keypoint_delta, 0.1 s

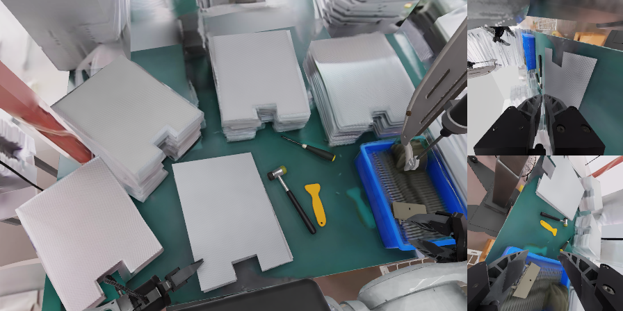R 401 628 100, -55 73 40, -38 -65 66, 57. L -85 712 38, 78 28 57, -28 96 -8, 2. Camera 790, 0 91 41, 100 0 0

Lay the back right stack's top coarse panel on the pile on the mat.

R500500500501503497498497503 L500503500502496500499504499
